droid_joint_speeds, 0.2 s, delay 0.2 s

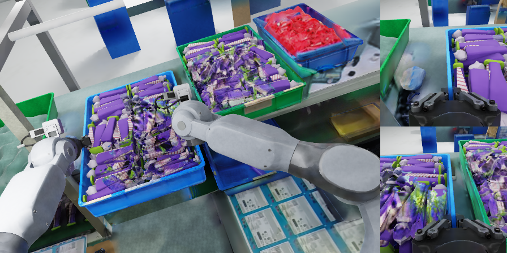R joints -128 -86 110 55 141 -30 50, 790 68 458, 82 8 -57, 10 -99 1, 9. L joints 100 56 -49 -65 -146 27 -9, 781 421 455, 81 9 -58, 10 -99 0, 9. Camera 1 7 1096, 75 6 -66, -12 -97 -22

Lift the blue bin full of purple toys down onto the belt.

[0.00, 0.00, 0.00, 0.00, 0.00, 0.00, 0.00, 1.00, 0.00, 0.00, 0.00, 0.00, 0.00, 0.00, 0.00, 1.00]
